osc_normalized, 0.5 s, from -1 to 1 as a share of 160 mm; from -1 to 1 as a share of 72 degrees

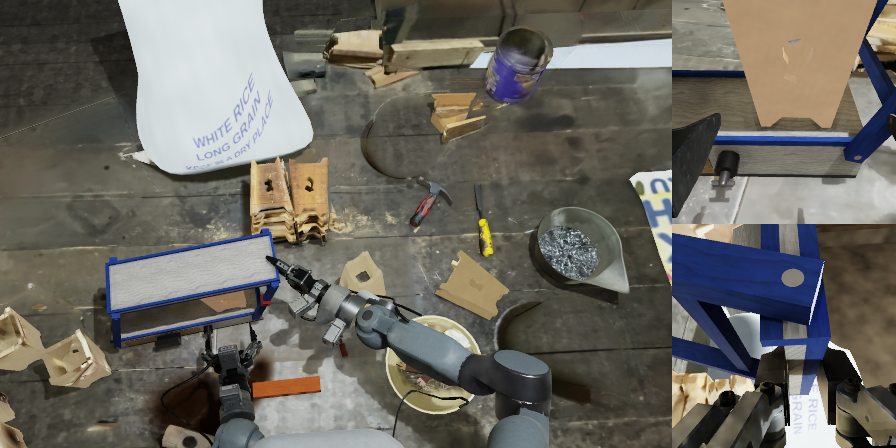R 558 116 277, 59 81 0, 0 0 100, 16. L 437 227 149, 93 15 -34, 16 -99 0, 96. Camera 68 -4 1494, 43 -3 -90, -5 -100 1

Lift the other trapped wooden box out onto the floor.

[0.000, 0.000, 0.000, 0.000, 0.000, 0.000, 0.95, 0.363, 0.064, -0.139, 0.000, 0.000, -0.007, -0.92]
